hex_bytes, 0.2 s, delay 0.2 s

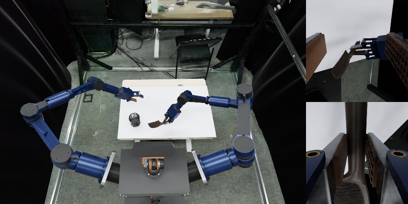R 83 1351 571, -41 88 -22, 46 -1 -89, 18. L -111 1122 653, 64 75 16, 76 -65 5, 59. Camera 1449, -1 87 49, 100 1 0

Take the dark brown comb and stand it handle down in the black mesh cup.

6E265370A8F969093AFFF7F37FD82880480380C32E
